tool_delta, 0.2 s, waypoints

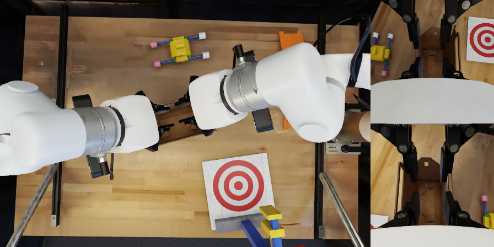R -2 569 44, -60 79 -15, -24 -1 97, 34. L -47 568 28, 56 81 14, 26 -1 -97, 33. Camera 860, 0 100 3, 100 0 0

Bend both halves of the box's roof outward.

R500496502500500500499 L496522501500505501501
